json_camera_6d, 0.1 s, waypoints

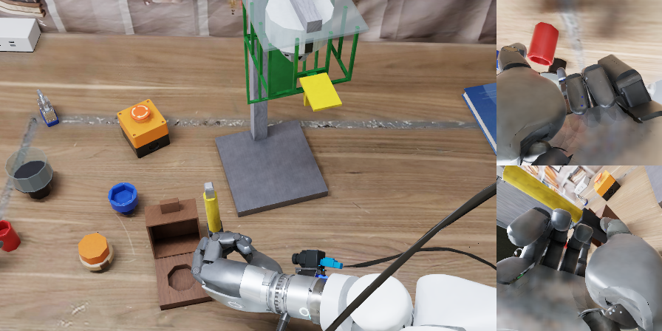R -44 111 875, -28 -64 72, 96 -20 20, 18, tips -44 -146 236, -46 -177 238, -11 -127 172, 11 -127 167, 23 -134 139. L -434 112 983, 48 35 80, -39 -74 55, 54, tips -79 133 221, -79 202 222, -32 148 127, -13 150 125, 2 166 111. Camera 892, -2 -61 -80
{"right": {"position": [-0.044, 0.111, 0.875], "rotation": [-0.013, -0.743, -0.669, 0.959, -0.198, 0.202], "gripper": 0.018, "thumb": [-0.044, -0.146, 0.236], "index": [-0.046, -0.177, 0.238], "middle": [-0.011, -0.127, 0.172], "ring": [0.011, -0.127, 0.167], "little": [0.023, -0.134, 0.139]}, "left": {"position": [-0.434, 0.112, 0.983], "rotation": [-0.788, 0.577, 0.214, -0.388, -0.736, 0.554], "gripper": 0.054, "thumb": [-0.079, 0.133, 0.221], "index": [-0.079, 0.202, 0.222], "middle": [-0.032, 0.148, 0.127], "ring": [-0.013, 0.150, 0.125], "little": [0.002, 0.166, 0.111]}}

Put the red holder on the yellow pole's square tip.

{"right": {"position": [-0.045, 0.111, 0.875], "rotation": [-0.012, -0.743, -0.669, 0.960, -0.197, 0.201], "gripper": 0.000, "thumb": [-0.045, -0.145, 0.237], "index": [-0.046, -0.176, 0.238], "middle": [-0.011, -0.127, 0.172], "ring": [0.011, -0.127, 0.167], "little": [0.023, -0.134, 0.139]}, "left": {"position": [-0.425, 0.121, 1.002], "rotation": [-0.794, 0.568, 0.216, -0.376, -0.738, 0.561], "gripper": 0.055, "thumb": [-0.079, 0.133, 0.221], "index": [-0.079, 0.202, 0.222], "middle": [-0.032, 0.148, 0.128], "ring": [-0.013, 0.150, 0.125], "little": [0.002, 0.166, 0.111]}}
